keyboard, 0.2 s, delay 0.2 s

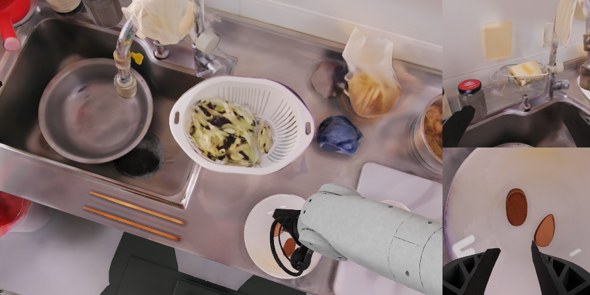R 169 866 61, 0 100 0, -90 0 44, 34. L -440 656 344, 72 26 64, 66 1 -75, 82. Camera 937, 0 96 28, 100 0 0

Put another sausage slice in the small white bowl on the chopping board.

R> a5 f6 s7 q1
